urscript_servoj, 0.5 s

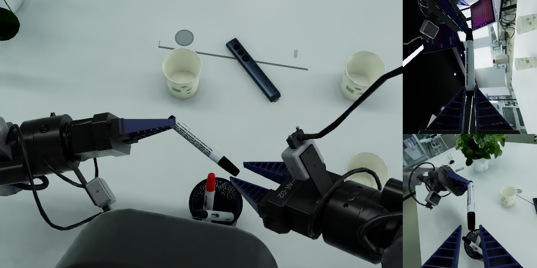R joints -16 -74 28 -131 -97 26 -112, 328 -67 265, 36 84 -41, 84 -48 -25, 32. L joints -23 41 -32 -75 -19 -61 134, 388 50 253, 23 -96 17, 24 -11 -96, 16. Camera 52 -55 1140, 35 6 -94, 17 -99 0
servoj([-0.2807, -1.2998, 0.4944, -2.2882, -1.6912, 0.4525, -1.9612]) # right
rq_move(177) # right
servoj([-0.3927, 0.7214, -0.5633, -1.3115, -0.3330, -1.0705, 2.3349]) # left
rq_move(216) # left

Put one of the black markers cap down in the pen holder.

servoj([0.1892, -1.4123, 0.1113, -2.3869, -2.0481, 0.4718, -2.3497]) # right
servoj([-0.5057, 0.7955, -0.5941, -1.4319, -0.5678, -0.9920, 2.3217]) # left
rq_move(255) # left
